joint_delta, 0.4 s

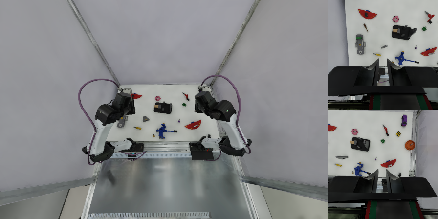R joints 42 71 110 -91 29 32, 198 -214 376, 72 0 -69, 0 -100 0, 23. L joints -34 68 105 -87 -22 -26, 200 230 367, 71 -3 -71, -1 -100 3, 23. Camera -146 2 970, 49 1 -87, -1 -100 -2

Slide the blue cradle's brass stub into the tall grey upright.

R500500500500500500499 L494506527478473505499
